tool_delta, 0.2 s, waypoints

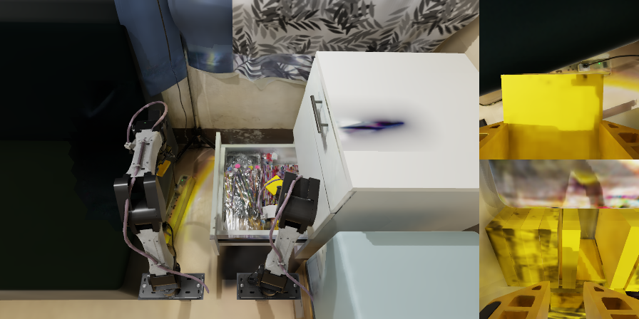R 216 1056 382, 16 99 -3, 0 3 100, 23. L -295 838 512, -28 96 9, 34 1 94, 59. Camera 1299, 2 84 54, 100 -2 0

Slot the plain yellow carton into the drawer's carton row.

R492515464497500501499 L483521485496499503488
